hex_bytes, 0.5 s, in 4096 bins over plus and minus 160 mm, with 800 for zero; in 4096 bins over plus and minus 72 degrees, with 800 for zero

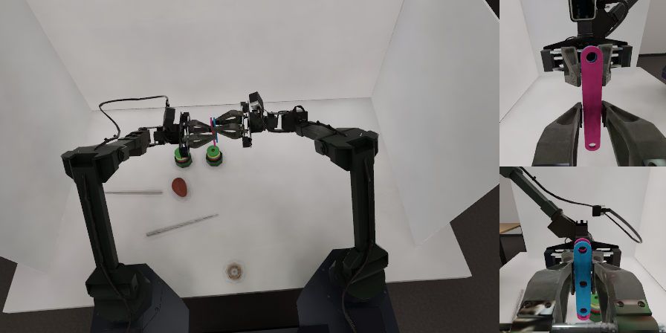R -109 718 574, -100 -1 -6, -6 2 100, 20. L -123 755 573, 100 2 7, 7 0 -100, 20. Camera 960, -1 86 52, 100 1 0

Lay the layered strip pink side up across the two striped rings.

8028108017F78007FA67B800800800800800800E51
